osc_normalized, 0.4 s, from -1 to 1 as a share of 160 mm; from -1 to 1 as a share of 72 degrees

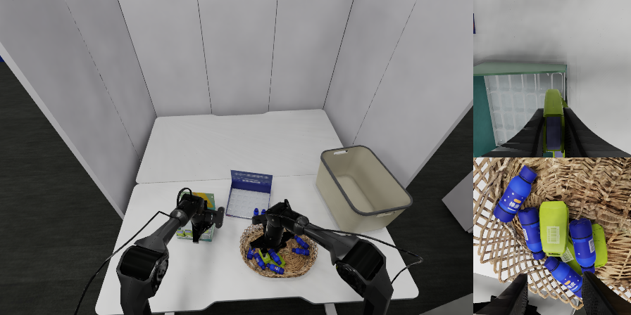R 264 -72 121, -12 7 -99, 23 -97 -10, 44. L 375 177 118, 13 -3 -99, -97 18 -14, 14. Camera -90 43 994, 70 -1 -72, -5 -100 -3

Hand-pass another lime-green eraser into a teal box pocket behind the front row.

[-0.012, 0.010, -0.043, -0.013, -0.036, 0.001, 0.19, 0.013, 0.004, -0.038, 0.000, -0.006, -0.001, 1.00]
